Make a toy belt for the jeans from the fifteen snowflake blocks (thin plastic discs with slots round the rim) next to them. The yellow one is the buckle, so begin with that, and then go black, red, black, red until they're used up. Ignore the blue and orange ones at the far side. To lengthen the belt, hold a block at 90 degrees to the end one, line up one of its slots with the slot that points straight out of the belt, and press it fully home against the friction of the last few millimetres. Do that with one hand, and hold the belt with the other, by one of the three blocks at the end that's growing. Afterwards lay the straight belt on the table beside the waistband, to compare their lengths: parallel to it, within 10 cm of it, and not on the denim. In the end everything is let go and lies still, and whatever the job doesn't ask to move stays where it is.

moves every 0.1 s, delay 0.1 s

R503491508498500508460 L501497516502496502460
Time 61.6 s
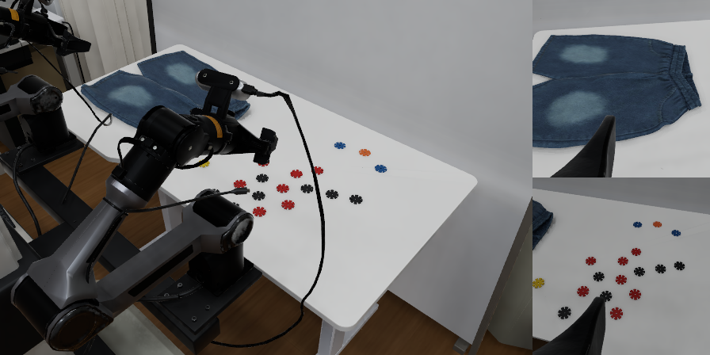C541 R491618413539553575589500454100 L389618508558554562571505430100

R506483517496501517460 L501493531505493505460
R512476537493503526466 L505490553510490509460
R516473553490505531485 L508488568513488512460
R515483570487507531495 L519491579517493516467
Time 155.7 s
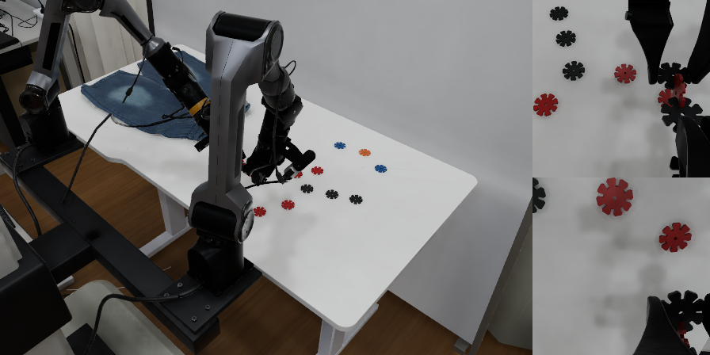C541 R496677452481597513438499422031 L485671461559567455440500420013

R501500496 L499499497
R502500496 L499499497
R502500496 L499500498
R502501496
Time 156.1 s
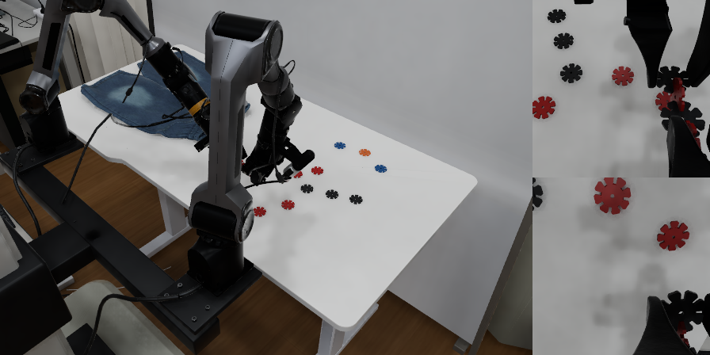C541 R496677452481597513438498421031 L484670461559566454439499421019

R501501497 L501499498
R500501497 L503497497
R500501497 L508497494
R500501497 L512499491501500501500
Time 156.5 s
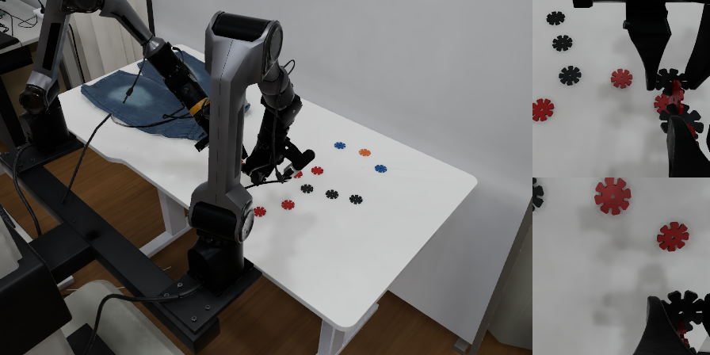C541 R496677452481597513438499421031 L485670460559565453439498421019

R500501498 L513502490
L512505492
L511507495
L509508497
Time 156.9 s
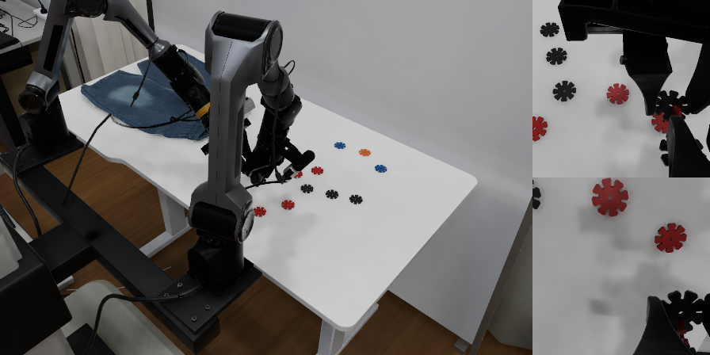C541 R496677451481597513438498421031 L489670456559565452438498421019

L507508499
L506508499
L504506501
L504504501
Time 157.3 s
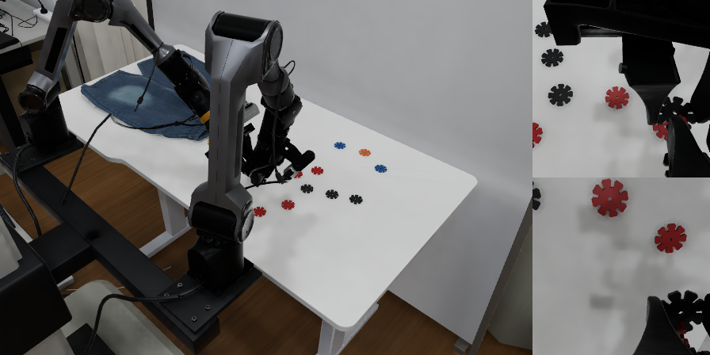C541 R496677451481597513438498421031 L491672454558566452438497422019

L503502503
L503502503
L502501503
L502501503
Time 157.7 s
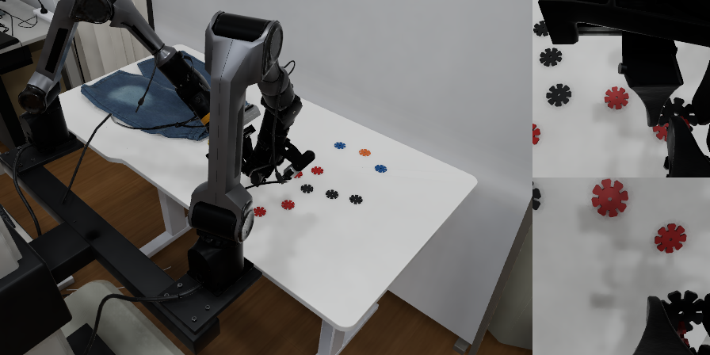C541 R496677451481597513438498421031 L491673454558566452438497422019

L502501503
L502501503
L502501503
L501500502
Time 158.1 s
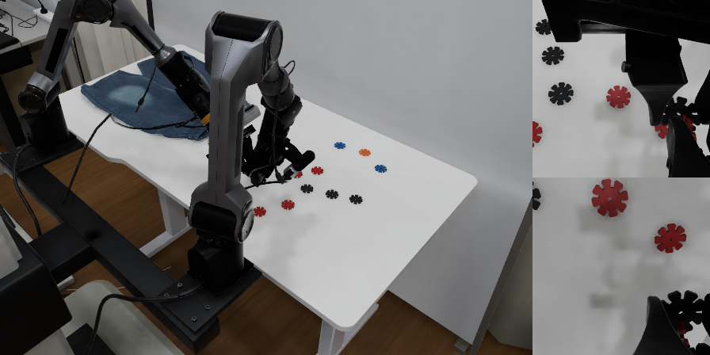C541 R496677451481597513438498421031 L492673454558566453439498421019

hold
hold
hold
hold
L500500500500500501481
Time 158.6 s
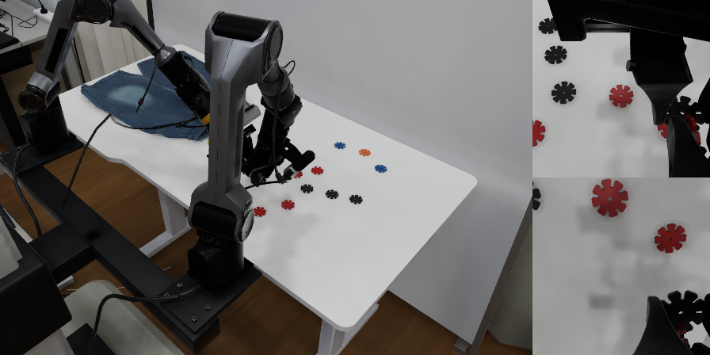C541 R496677451481597513438498421031 L492673455558567454439499421019

L500500500500500501481
L500500500500500500494
hold
hold
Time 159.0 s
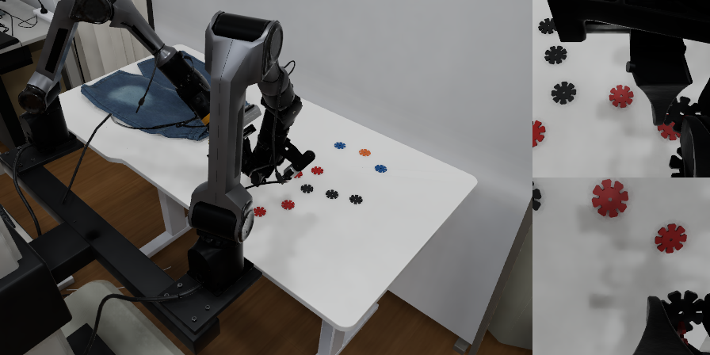C541 R496677451481597513438498421031 L492673455558567454439498421001

hold
R500499500500500500520
R500499500500500500520
R510492492500500500516 L495502509495496503499
R520485485 L490504518490492506499
R519501480496489495500 L480505532481485511499
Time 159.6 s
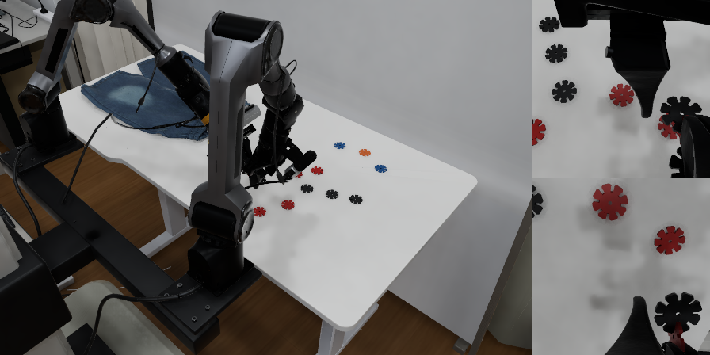C541 R498676450481597513437498422050 L491674455558567454440497420001

R513519479493478490500 L474503542473479513499
R491536493492466484500 L471498545469475512499
R472547509494458481500 L472492545467474511499
R475543514497470486500 L479489533474479507499
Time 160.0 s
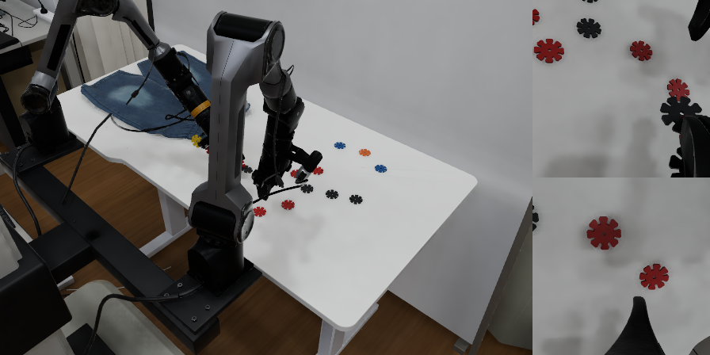C541 R500681445490599502459497409050 L482677470560564451464467413001

R486537510500484493500 L486488521480485504499
R496523505501495497500 L493489509488492501499
R498512502 L497491502493497499499
R499505501 L499492499496499498499
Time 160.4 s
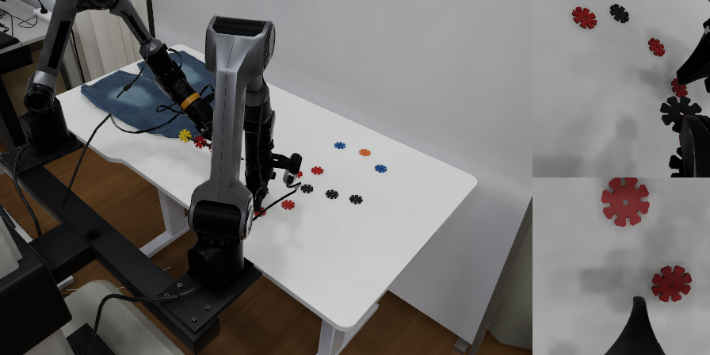C541 R495691448500600499478499402050 L478676477564558450481449416001

R498504500 L499493499497499498499
R498504500 L499494499
R498504500 L499494499
R498503500 L500495500
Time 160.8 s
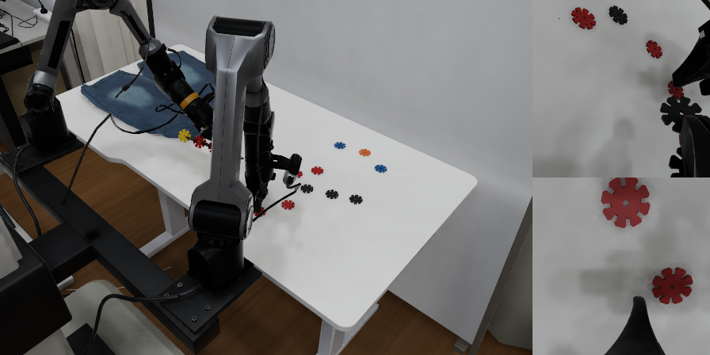C541 R495692447500600499479499402050 L478675477565557450482447417001

L500496500
hold
hold
hold
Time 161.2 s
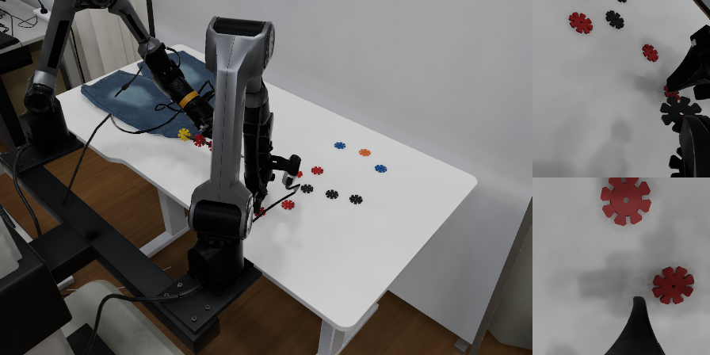C541 R495692447500600499479499402050 L478674477566555449481447417001

hold
R500508499
R501516499501499499500
R501518499
R501516500
R500511501
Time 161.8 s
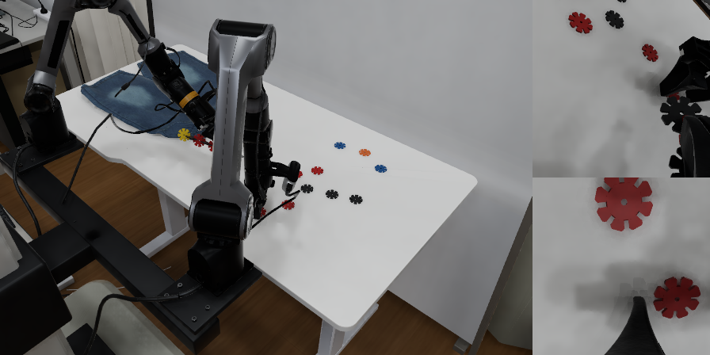C541 R495697447501600500480500402050 L478674477566555449481447417001

R500508501
R500502501
R500499501
R500499501500500500460
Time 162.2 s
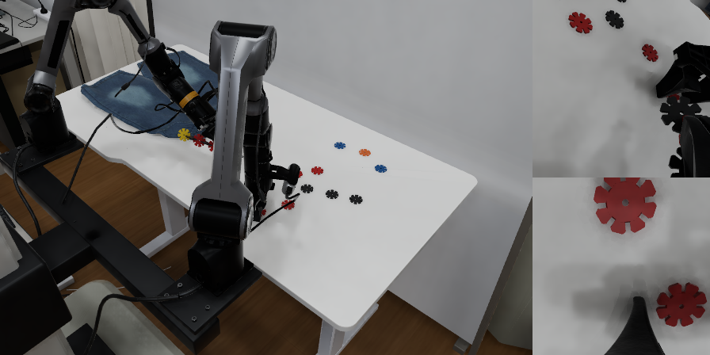C541 R495699447501600500480500402050 L478674477566555449481447417002

R500500501500500500460
R500500502501500500465
R500500502501500500470
R500500502501500500470
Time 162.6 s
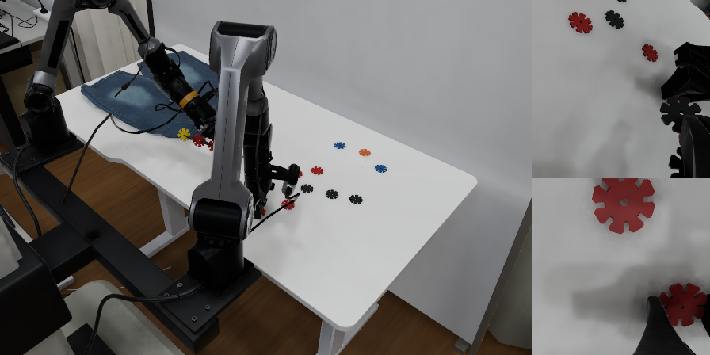C541 R495699447501600500480500402031 L478674477566555449481447417002

R500500501500500500470
R500494500
R500488500
R502475502500500501490 L504500501497497502499
R503462503500501502490 L508501501494495503499
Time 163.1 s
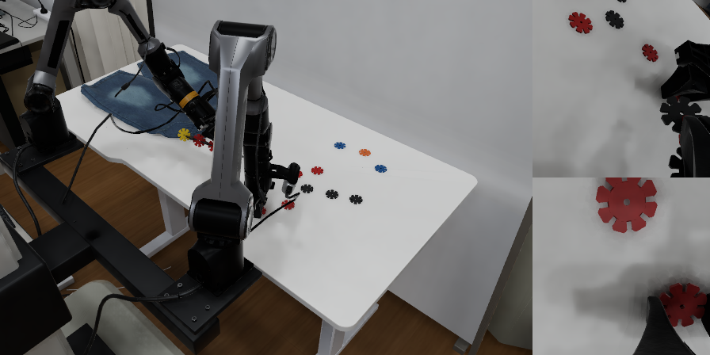C541 R495697447501600500480500402031 L478674477566555449481447417002

R507467511502500507490 L515501502489490505499
R512477520504500512490 L520501502486488507499
R519486532510498516490 L523503501483486508499
R523489539514497517490 L524504499481485509499
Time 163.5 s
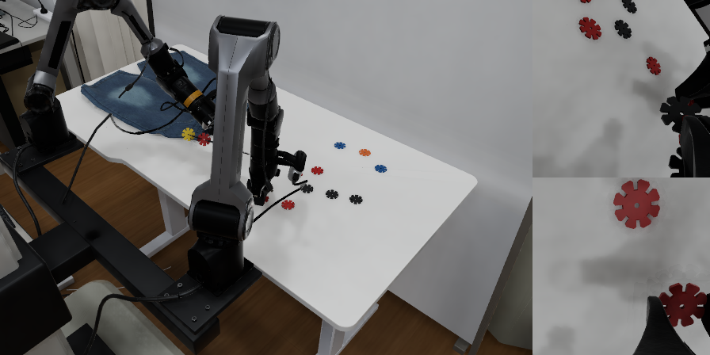C541 R497689450493600502481500402031 L482673478569553451493438422002

R530491544520497515490 L524504499479484509499
R535490548524497513490 L524504499479484509499
R541487548527497509490 L522504499480486509499
R544483547529498505490 L520504499482487508499
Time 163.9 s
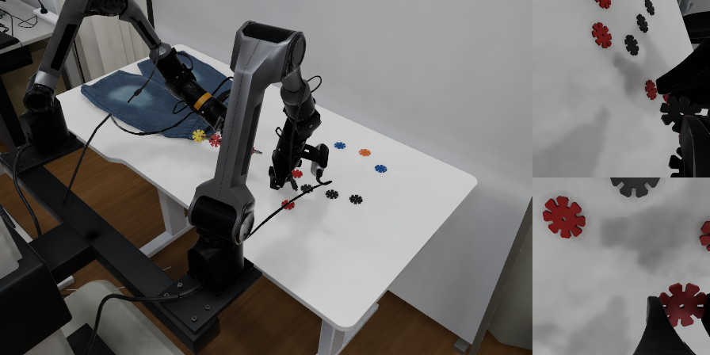C541 R507687463476595522482518403031 L490673479573550453513423438002

R525481536523499501490 L516504498486490506499
R506479527518500500490 L512504498489493505499
R491483517510500500490 L508504498493496503499
R485485511506500500490 L505504497496498502499
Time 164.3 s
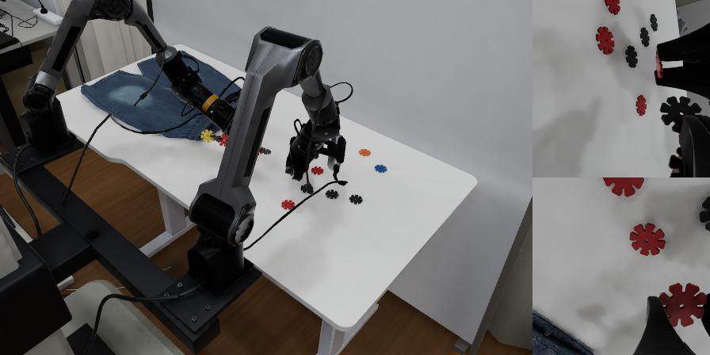C541 R514684473473587542481538410031 L494674480576547455524415452002

R486487507503500499490 L503504497
R489488505 L502503496
R495490504503501499490 L502503496
R499491504503502500490 L502504496
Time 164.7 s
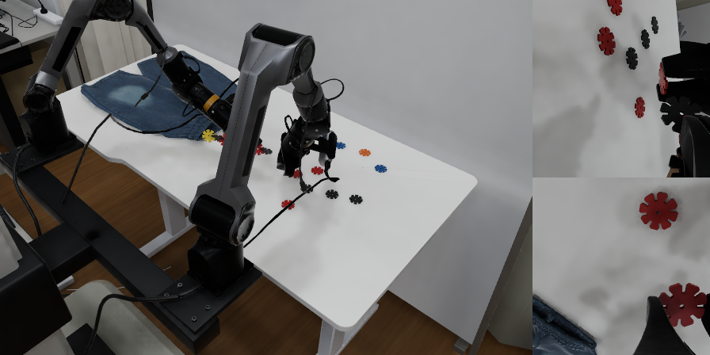C541 R509682474473586543483540410031 L495674480576547455526415455002

R502492505503501500490 L501503497
R502492505 L501502499
R503492504
R502492504
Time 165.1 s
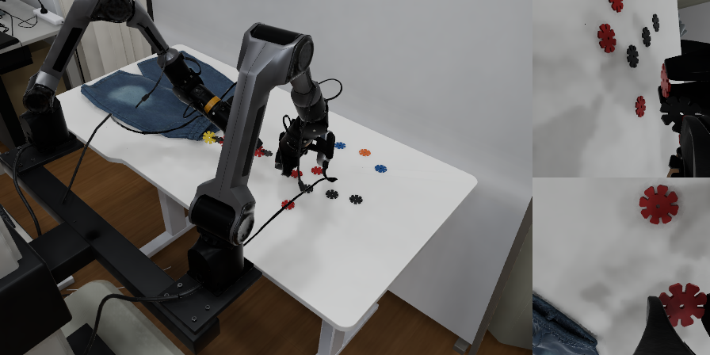C541 R509682475473586544482540410031 L495675479576547455526415455002

R502493504
R502495503
R501497501
R501498501
